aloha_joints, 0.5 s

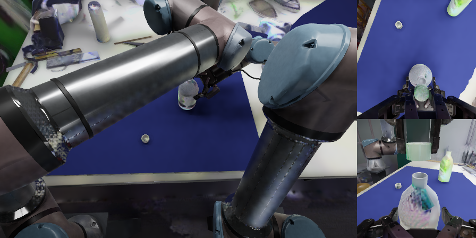R joints 78 -60 99 -84 -41 38, 524 -73 102, -30 83 -47, 94 34 0, 87. L joints 42 -69 81 -101 -90 23, 521 -79 229, 0 0 -100, 94 34 0, 30. Camera 69 -2 745, 45 -3 -89, -3 -100 2
[0.728, -1.208, 1.410, -1.764, -1.564, 0.394, 0.35, 1.369, -1.043, 1.722, -1.460, -0.710, 0.657, 0.99]

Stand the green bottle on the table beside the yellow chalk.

[0.728, -1.208, 1.410, -1.764, -1.564, 0.394, 0.20, 1.379, -1.042, 1.736, -1.482, -0.703, 0.668, 0.99]
